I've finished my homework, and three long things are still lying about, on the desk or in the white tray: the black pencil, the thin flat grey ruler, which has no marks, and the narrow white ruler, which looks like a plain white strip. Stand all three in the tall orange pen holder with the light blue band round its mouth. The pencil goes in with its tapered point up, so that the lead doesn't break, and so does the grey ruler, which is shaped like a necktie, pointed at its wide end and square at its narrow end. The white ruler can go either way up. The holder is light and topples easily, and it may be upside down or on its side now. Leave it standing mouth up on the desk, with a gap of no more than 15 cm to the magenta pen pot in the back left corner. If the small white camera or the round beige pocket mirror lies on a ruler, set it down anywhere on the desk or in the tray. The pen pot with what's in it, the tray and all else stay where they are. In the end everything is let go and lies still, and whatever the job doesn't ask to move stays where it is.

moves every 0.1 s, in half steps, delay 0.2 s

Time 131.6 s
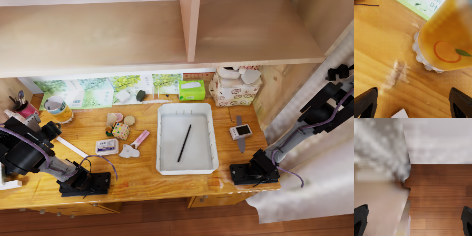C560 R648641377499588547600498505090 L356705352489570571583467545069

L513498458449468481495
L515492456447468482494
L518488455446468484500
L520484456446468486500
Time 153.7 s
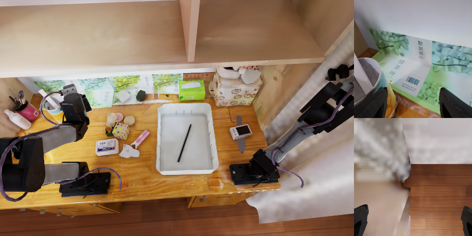C560 R648642377499588547600498505090 L385680379452535580587510548050

L582490511487514493500
L564488508493510494500
L561494503491508496500
L566500499487510495500
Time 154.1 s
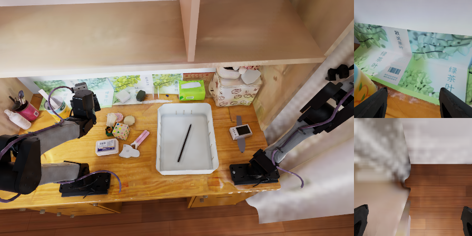C560 R648642377499588547600498505090 L399681381462544581592511537050

L582498503485512494500
L564492502491510494500
L561494497489508495500
L566496494486508496500
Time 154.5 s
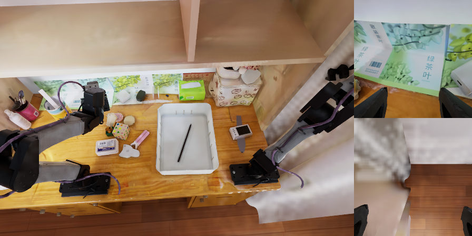C560 R648642377499588547600498505090 L411683382470551580595512528050

L583494497485512494500
L567490497491508496500
L560494491491508496500
L566496486488508497500
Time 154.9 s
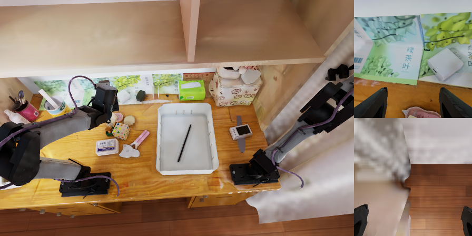C560 R648642377499588547600498505090 L423683381477559578597512520050

L584494489487512495500
L566490492491508496500
L563490487489508495500
L569494483487510495500
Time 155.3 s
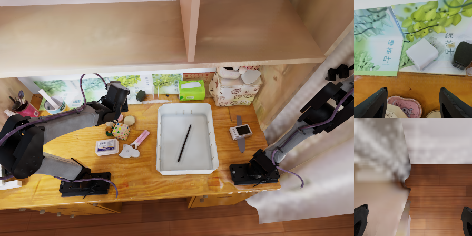C560 R648642377499588547600498505090 L434684380483564575598513512050

L588494479485514494500
L570494483489510495500
L567496480487508495500
L570498477487508495500
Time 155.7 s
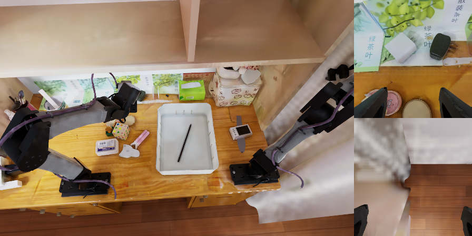C560 R648642377499588547600498505090 L444685378488569571599512505050

L583496474485512494500
L570496477487510495500
L567496474487510495500
L569498473485510496500
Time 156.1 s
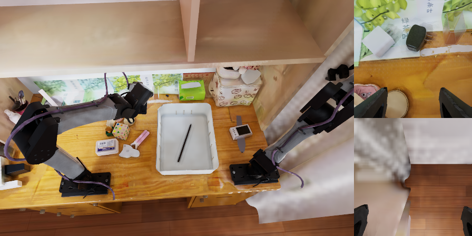C560 R648642377499588547600498505090 L457686375494574566599511497050

L583498468485512496500
L567496472486510496500
L564500469486508496500
L565502465484508498500
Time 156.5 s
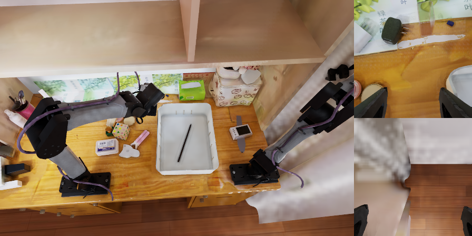C560 R648642377499588547600498505090 L469686372499579561599509490050

L580504463482510497500
L567500466486508496500
L563504463484508498500
L561508462482508497500
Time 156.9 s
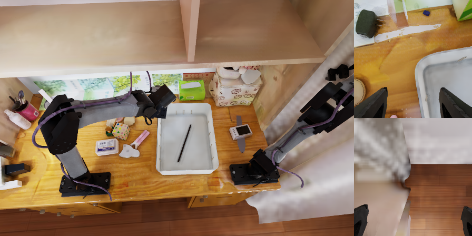C560 R648642377499588547600498505090 L480688368503583555598507484050

L577510460480510499500
L560508462484510498500
L559512457484510500500
L559516455481508501500
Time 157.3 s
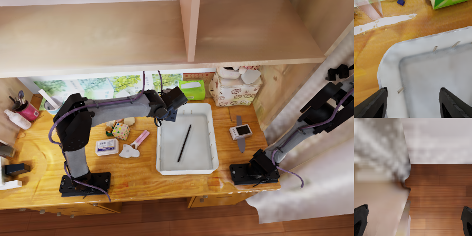C560 R648642377499588547600498505090 L491690364506587548598505478050

L574522455477510500500
L558518459481508501500
L548524459477508502500
L541524461474508504500
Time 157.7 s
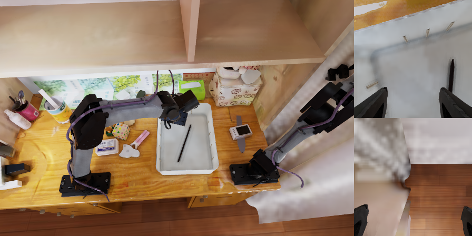C560 R648642377499588547600498505090 L502694359509591540596503473051

L547526463474510504500
L539526461476510506500
L522516464482508506500
L509516471486506505500
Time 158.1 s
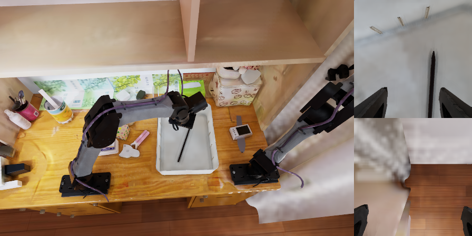C560 R648642377499588547600498505090 L508698357509595531595500470051

L501516480491504504500
L502518484493504504500
L501520488493502504500
L501520488495504503500
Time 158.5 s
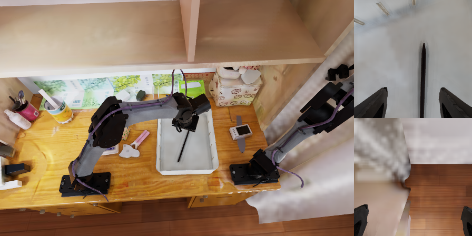C560 R648642377499588547600498505090 L510702354509596525595499468051

L503516490
L503516490495504503500
L501518490495504503500
L499518489495504503500
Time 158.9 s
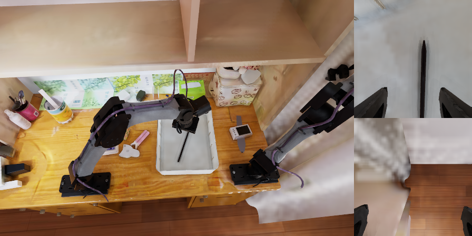C560 R648642377499588547600498505090 L510704354508597523595500468051

L501510490
L500504492
L498504491
L498504491
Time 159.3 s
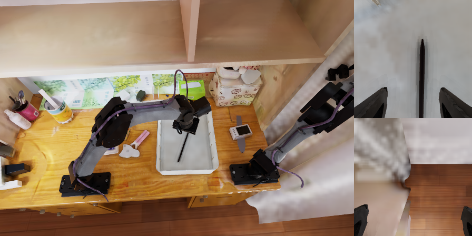C560 R648642377499588547600498505090 L511706353508597522594499467051

L498504491
L498504491
L498504491
L498504491
L496504493
L495504495
L495504495
L495502497
L495502497
L495504497
L497502497
L497502497
L497502497
L497502497
L497502497
L497502497
L497502497
L497502497
L497502497
hold
L500506500
L504512501
L506514502
L510514503
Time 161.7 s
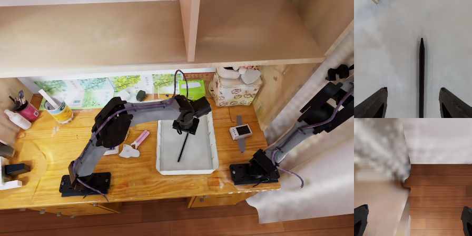C560 R648642377499588547600498505090 L511706353508597521594499467051

L514510504
L517504505
L521502507
L525500508503500495500
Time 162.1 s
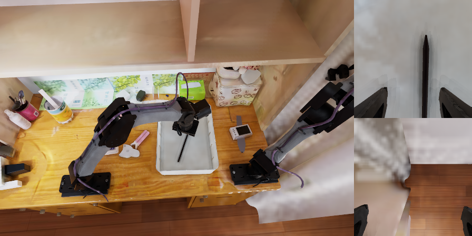C560 R648642377499588547600498505090 L510711353505598520594502467051

L527500509503500495500
L523502508503500495500
L519504505503500495500
L517502505503500495500
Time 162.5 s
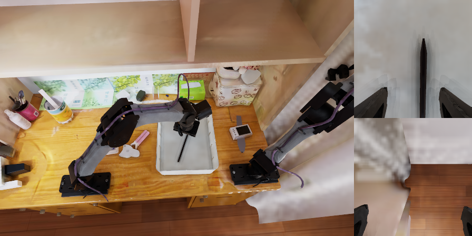C560 R648642377499588547600498505090 L511712353505598520594502467051

L517504505503500495500
L514510504
L512510501
L510512501
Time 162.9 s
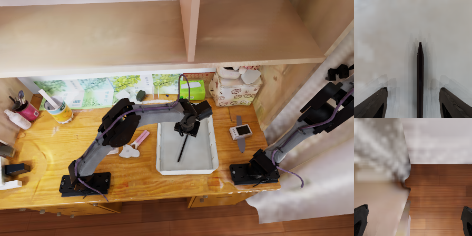C560 R648642377499588547600498505090 L512714354506598520594501467051

L506518500
L506518500
L504520499
L504526499
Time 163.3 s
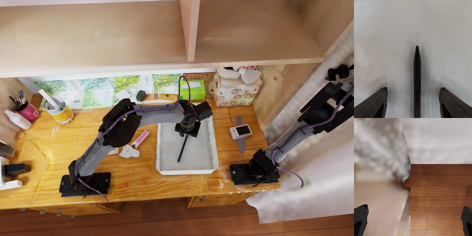C560 R648642377499588547600498505090 L513715354507598521594500467051

L500500500
L500500500
hold
hold
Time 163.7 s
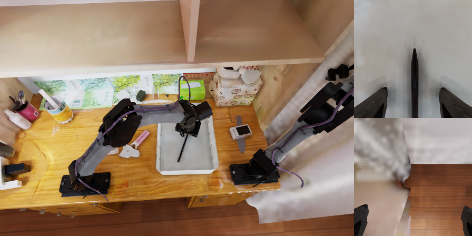C560 R648642377499588547600498505090 L514715355508597521594500467051

L502500501500500500495
L502500501500500500495
L502500501500500500493
L502500501500500500493
L502500501500500500493
L502500501500500500493
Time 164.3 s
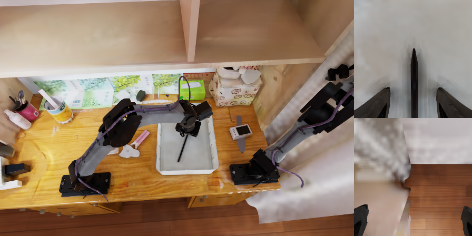C560 R648642377499588547600498505090 L514715355508597521594499466043

L499500502500500500493
L499500502500500500493
L499500502502500501493
L500500500502500501493
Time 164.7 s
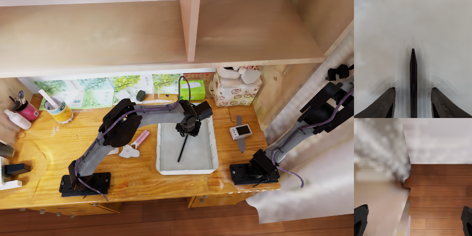C560 R648642377499588547600498505090 L514715354508597521594499466032

L499500502502500501493
L499500502502500501493
L499500502500500500493
L499500502500500500493
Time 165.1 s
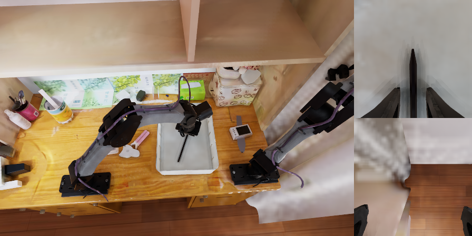C560 R648642377499588547600498505090 L514715355509597521594499466024

L499500502500500500493
L500500500500500500493
L500500500500500500494
L500500500500500500495
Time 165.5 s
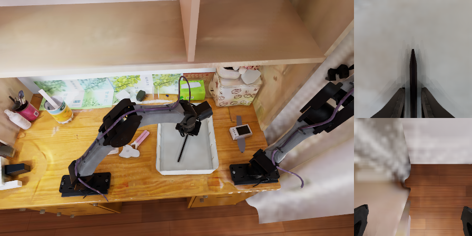C560 R648642377499588547600498505090 L514715355508597521594499466014

L500500500500500500495
L500500500500500500495
L500500500500500500495
L500500500500500500495
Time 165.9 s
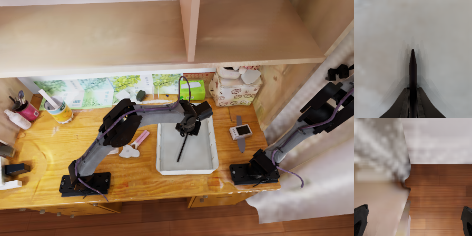C560 R648642377499588547600498505090 L514715355508597521594499466006

L500500500500500500495
L500500500500500500506
hold
hold
hold
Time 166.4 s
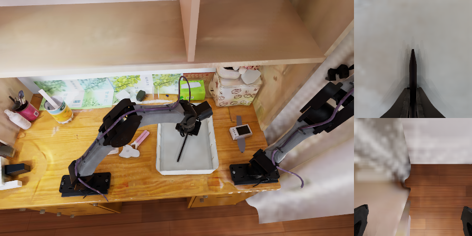C560 R648642377499588547600498505090 L514715355508597521594499466006

R491498471498510501500 L500482500
R482496442497520503500 L500462500
R474490417495528505500 L500444500
R483476431499526498500 L504448501
R480476435499526496500 L495430503510496492500
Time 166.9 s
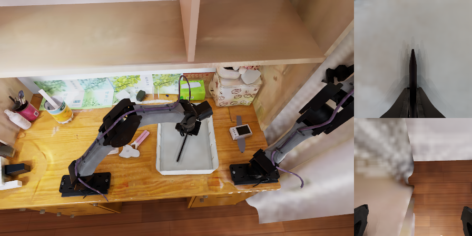C560 R646644372498589545600502502090 L513714354507598521594500466006

R473492431496530501500 L489410503518494488500
R470502418493534504500 L484384506527490484500
R482496435496528501500 L495386511525492482500
R476496440496528499500 L490384516528490480500
